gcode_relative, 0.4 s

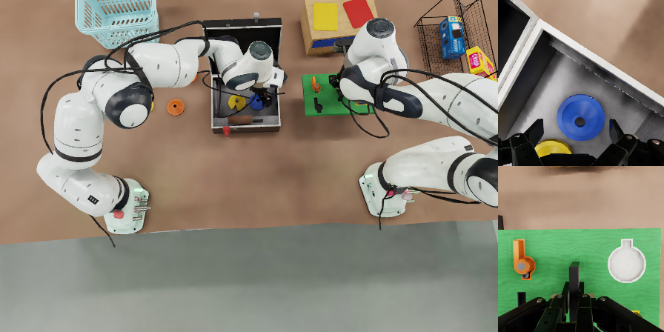R 322 -348 192, 0 0 -100, -3 -100 0, 13. L 377 -45 44, 2 0 -100, -86 -52 -1, 89. Camera -156 16 1217, 20 0 -98, -6 -100 -1

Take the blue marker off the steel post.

T1 G91 G1 X0.0 Y0.0 Z0.0 A0.0 B0.0 C0.0 S0.2
T2 G91 G1 X0.8 Y38.9 Z25.2 A-0.1 B-0.1 C0.0 S89.0
